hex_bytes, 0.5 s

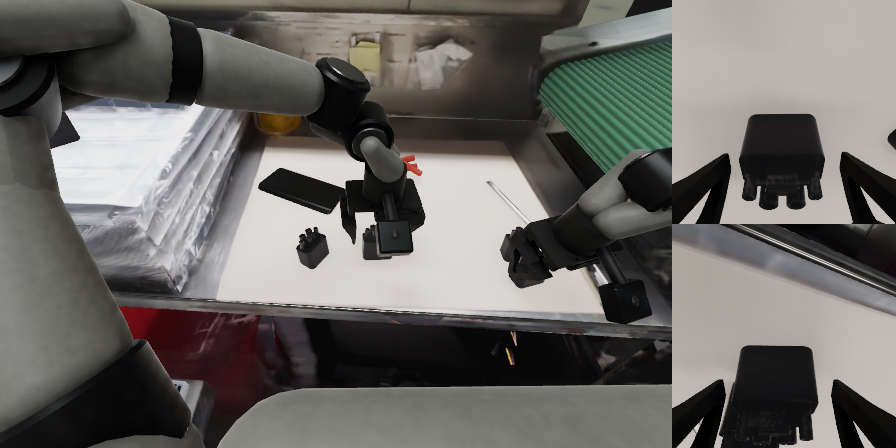R 296 395 304, -7 97 22, -96 0 -29, 67. L 66 394 364, 0 100 0, -100 0 -6, 72. Base. Camera 428, 0 71 70, 100 0 0

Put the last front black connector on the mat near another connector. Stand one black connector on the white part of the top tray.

7F37ED84C80082B8279507F77F883C7FA7ED80095F800800800
